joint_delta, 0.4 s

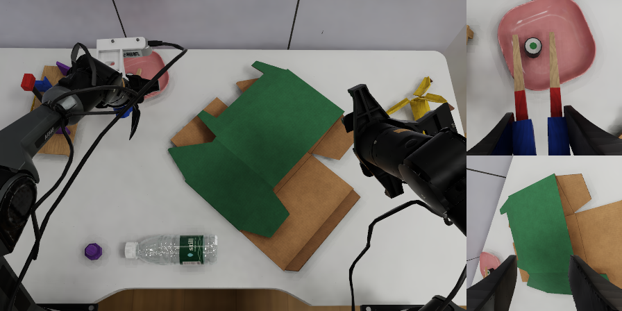R joints 35 65 -59 -19 56 105, 277 -194 280, 57 10 -82, -73 -41 -55, 46. L joints -15 111 -76 19 36 -36, 452 219 105, 43 6 -90, 13 -99 0, 45. Camera -5 2 856, 39 -1 -92, 0 -100 1

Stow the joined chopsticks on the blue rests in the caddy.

R498503500492485506499 L500513519512477485499
